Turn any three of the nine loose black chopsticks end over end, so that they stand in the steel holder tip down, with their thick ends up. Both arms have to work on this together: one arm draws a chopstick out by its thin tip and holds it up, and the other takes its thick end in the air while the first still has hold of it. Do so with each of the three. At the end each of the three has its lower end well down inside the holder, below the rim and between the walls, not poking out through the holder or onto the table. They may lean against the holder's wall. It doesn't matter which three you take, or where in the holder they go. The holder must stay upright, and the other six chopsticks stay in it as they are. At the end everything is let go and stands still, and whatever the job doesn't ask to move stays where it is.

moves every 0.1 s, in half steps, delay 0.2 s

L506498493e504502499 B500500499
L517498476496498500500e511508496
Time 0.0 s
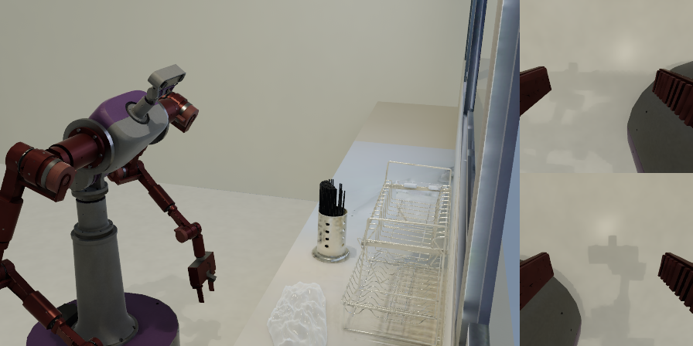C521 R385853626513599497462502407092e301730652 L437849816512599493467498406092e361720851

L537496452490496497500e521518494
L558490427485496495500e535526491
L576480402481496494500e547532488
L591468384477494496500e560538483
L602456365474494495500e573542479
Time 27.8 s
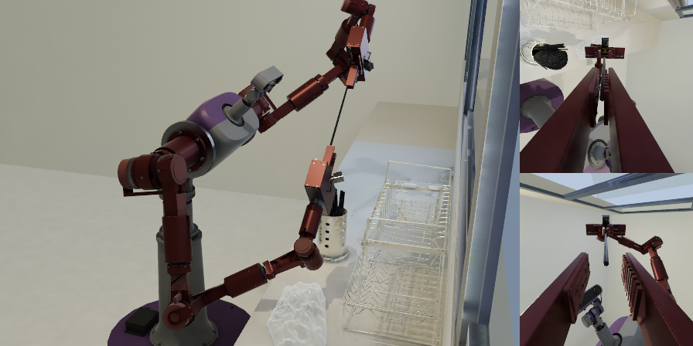C521 R546639673528436572523577559027e447733612 L562603712473564429477423440004e568602841

R507480523502500499500
R504486516
R501494508
hold
hold
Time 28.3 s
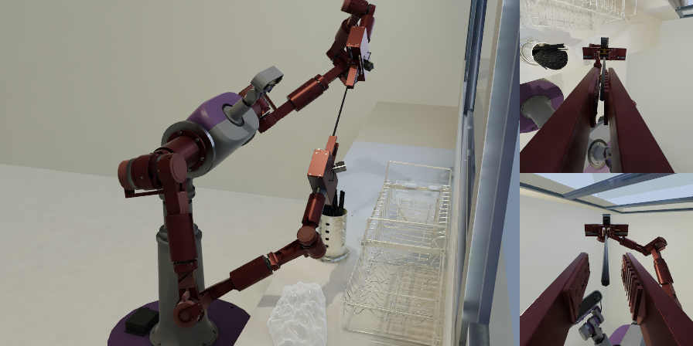C521 R548634678528436571524577560027e451732614 L562603712473564429477423440004e568602841

hold
R500500500500500500495
R500500500500500500495
R500500500500500500495
R500500500500500500495
R500500500500500500495
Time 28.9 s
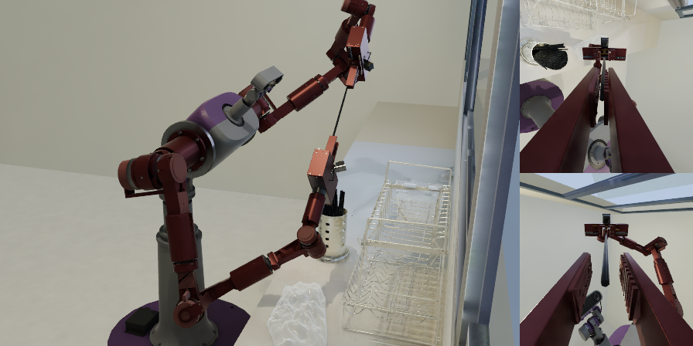C521 R548634678528436571524577560022e451732614 L562603712473564429477423440004e568602841

R500500500500500500495
R500500500500500500495
R500500500500500500495
R500500500500500500495
R500500500500500500495
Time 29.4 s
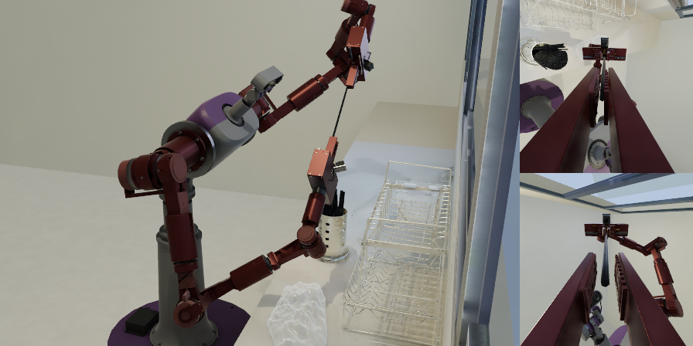C521 R548634678528436571524577560014e451732614 L562603712473564429477423440004e568602841

R500500500500500500495
R500500500500500500495
R500500500500500500495
hold
hold
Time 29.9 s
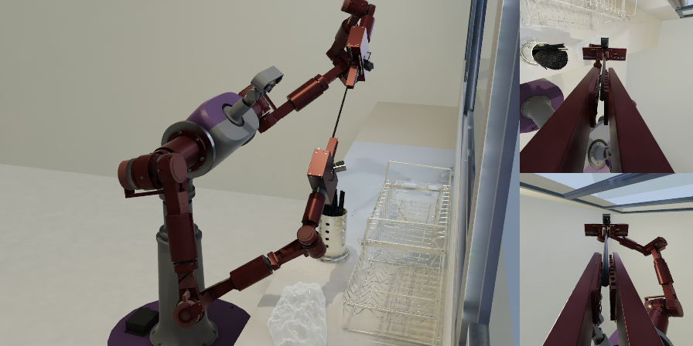C521 R548634678528436571524577560005e451732614 L562603712473564429477424440004e568602841

hold
R500500500500500500508
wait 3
L500500500500500500540
L500500500500500500540
L504490509500500500540
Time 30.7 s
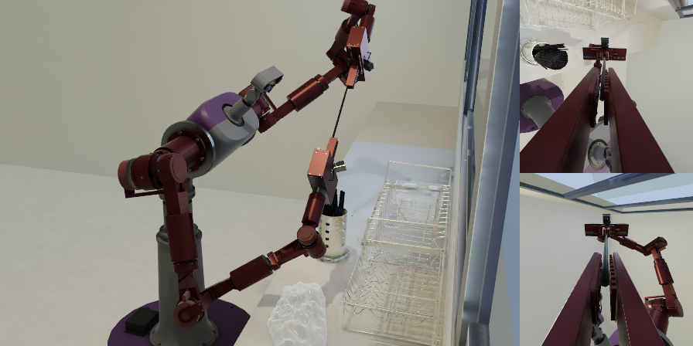C521 R548634678528436571524577560006e451732614 L562603712473564429477424440024e568602842

L508478521499500498528
L513458534499500498512
L516444543
L519434549e495488493
L520426552e496484489
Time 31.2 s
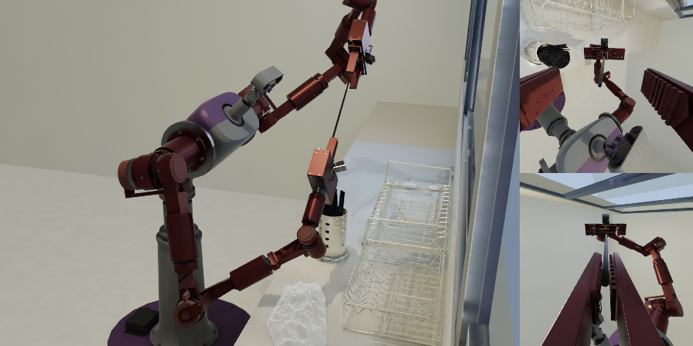C521 R548634678528436571524577560006e451732614 L564595718473565429476424440071e566600842

L516440541
L508458527
L505480513
L501496502
hold
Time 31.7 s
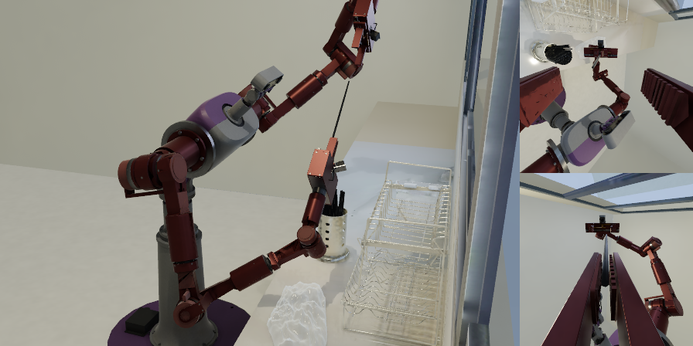C521 R548634678528436571524577560006e451732613 L568581728473564428477423440071e565597841

hold
R500498500494500502500
R503496501488500502500
R504492505476498505500
R503488507469496508500
R502488506464496507500
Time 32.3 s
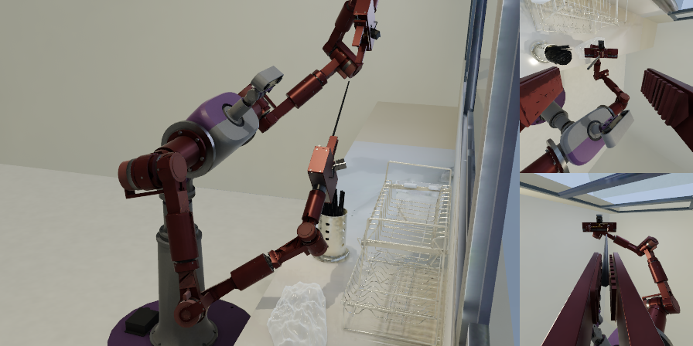C521 R548633679529441575521581555006e453729608 L568582728473564428477423440071e564597841

R504490505464496507500
R505488507464498505500
R505488507464498505500
R505486502464496505500
R503486503464496507500
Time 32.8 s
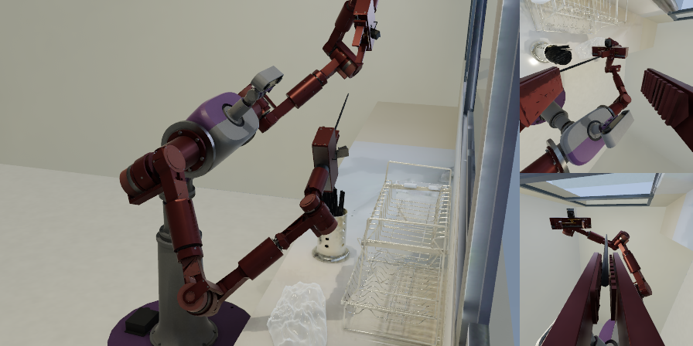C521 R549630681529473592512596524006e463706581 L568582728473564428477423440071e564597841

R504486505466498507500e532388445
R504486505466496507500e534386455
R502486506464496507500
R504484505464496505500
R504484505464496507500
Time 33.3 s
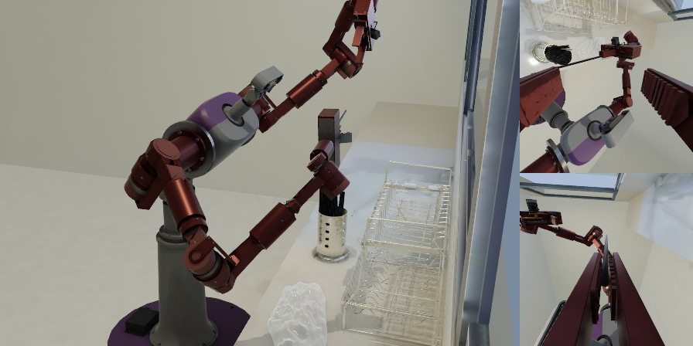C521 R550627682526507596504600492006e473678569 L568582728473564428477423440071e564597841

R503484503464496507500
R504486505466496507500
R504486505466496507500
R502482506465496505500
R503484507466496507500
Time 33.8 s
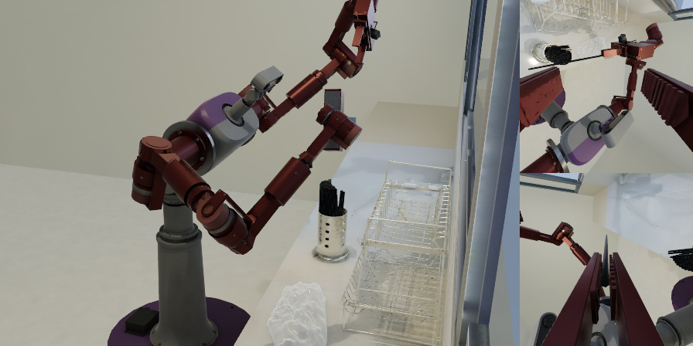C521 R552624682522537590497593463006e482655569 L568582728473564428477423440071e565597841

R502486506464496507500
R500484506464494507500e529398547
R503484507465494509500
R502484506464496507500
R503484507466496507500
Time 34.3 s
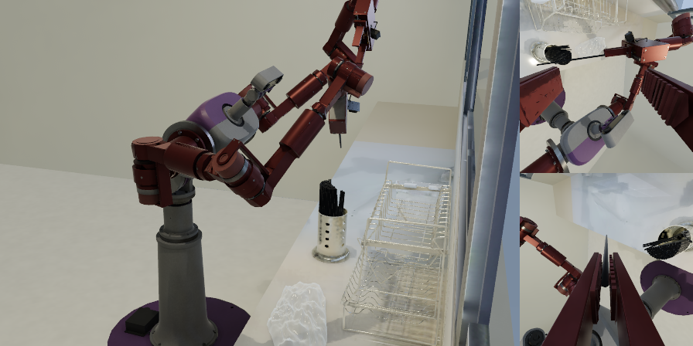C521 R553621683514566574492575435006e492630580 L568582728473564428477423440071e565597841

R502486506467496508500
R502490506474496506500
R500490506484498502500
R500496504492500501500
hold
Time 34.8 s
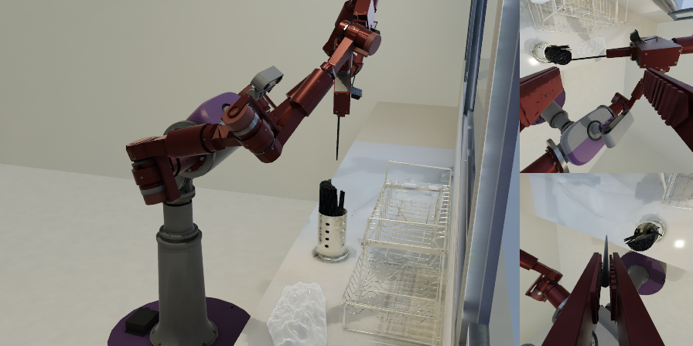C521 R553618685507585552491553415006e497611596 L568582728473564428477423440071e565597841

hold
hold
R502502499496496500509
R502502499493492498500
R504502500485486499500
R506502500476482499500
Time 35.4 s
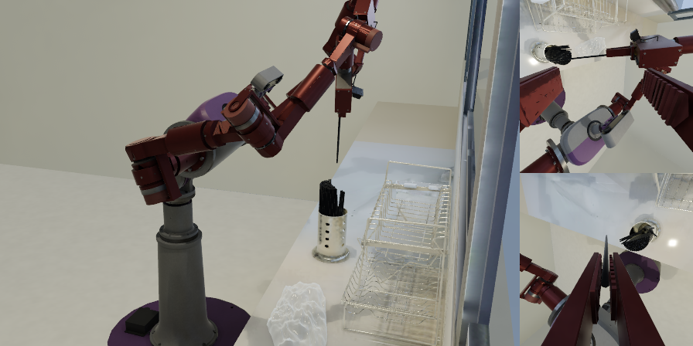C521 R554618685506587549493550413006e498607601 L568582728473564428477423440071e565597841

R507500502473480497500
R507500502473478496500
R508502503473478496500
R508502503471478496500
R508508503473480497500e489462562
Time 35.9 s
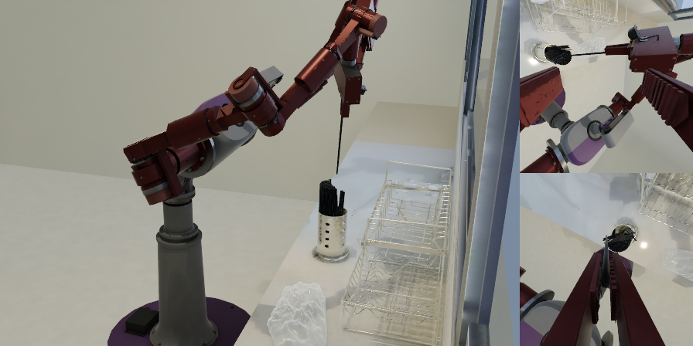C521 R555618684501596530511529405006e499599615 L568582728473564428477423440071e565597841

R506516504476482499500e489470549
R503522503487488499500
R499526503496496500500
R499528503
R500528500497498499500
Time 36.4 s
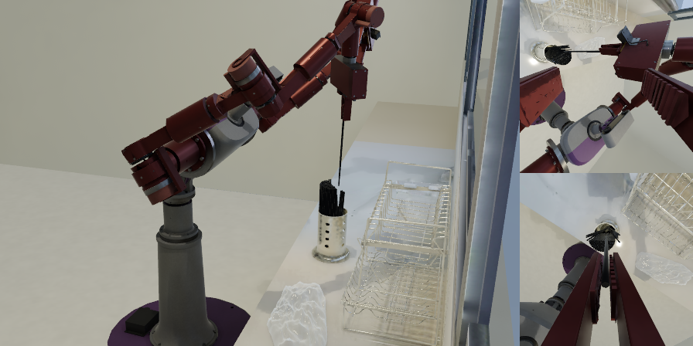C521 R556623685500600510527509404006e498593627 L568582728473564428477423440071e565597841

R500528500e497500486
R500528500e495498487
R500518500
R499518503
R499526503
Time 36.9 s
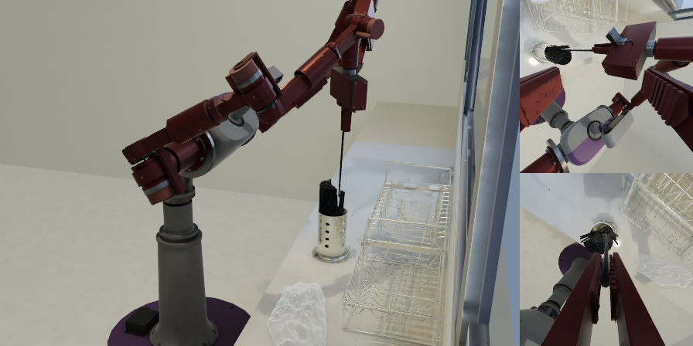C521 R557630685501600508528507404006e498595623 L568582728473564428477423440071e565597841

R498528501
R498528501
R498528501
R499528503e498502490
R501528502e499502492
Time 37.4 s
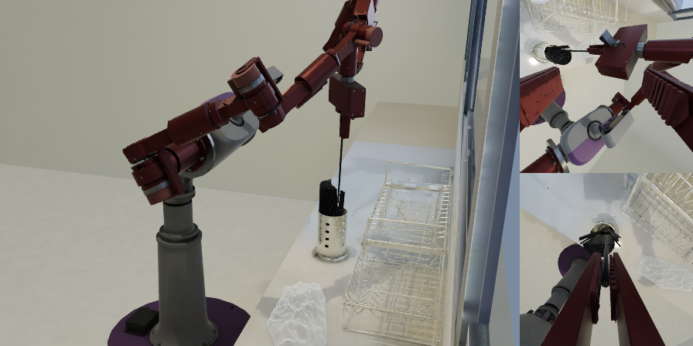C521 R556637686501600508528508404006e499597620 L568582728473564428477423440071e565597841

R500526500
R498526501
R498528501
R499528503
R499528503
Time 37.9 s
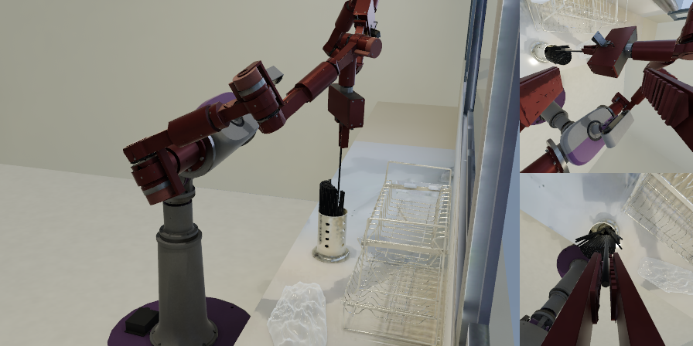C521 R556644687501600509528508404006e500600617 L568582728473564428477423440071e565597841

R498528501
R498528501
R501528502
R501526502
R498526501
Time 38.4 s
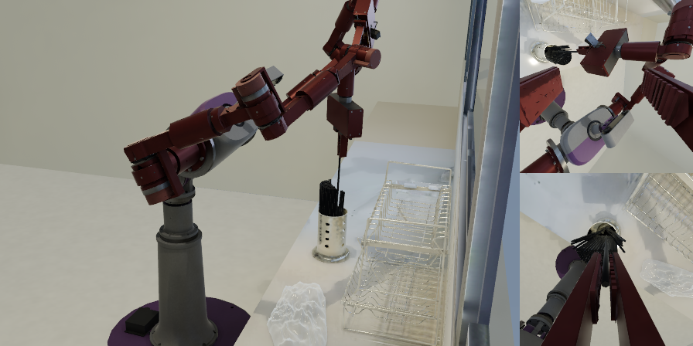C521 R555651687501600509528508404006e501603614 L568582728473564428477423440071e565597841

R498528501
R499528503
R499528503
R500528500
R500528500
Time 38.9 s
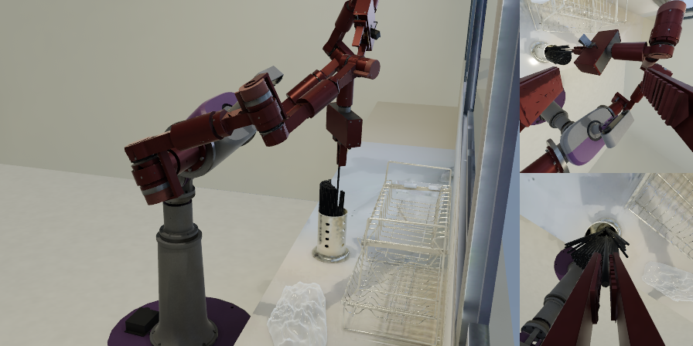C521 R555658688501600509528508404006e502606612 L568582728473564428477423440071e565597841

R499528503
R499528503
R498528501
R498526501e499502498
R499524503e500500500
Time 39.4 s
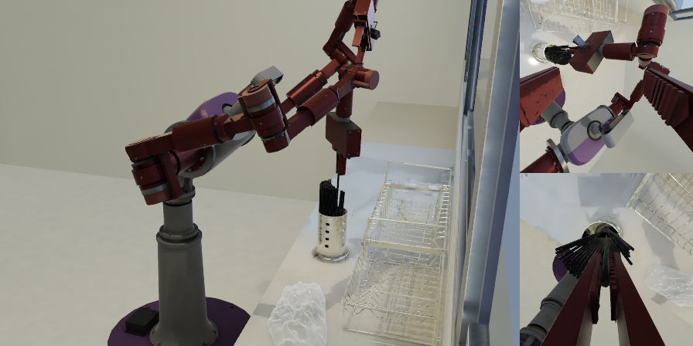C521 R555665688501600509528508404006e503609611 L568582728473564428477423440071e565597841

R500522500
R500520500
R498518501
R499516503
R501514502
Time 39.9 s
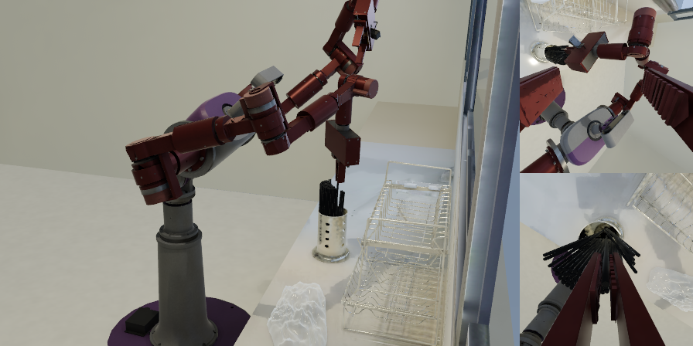C521 R555671689501600509528508404006e503611609 L568582728473564428477423440071e565597841

R500514500
R500512500
R498512501
R498510501
R500506500
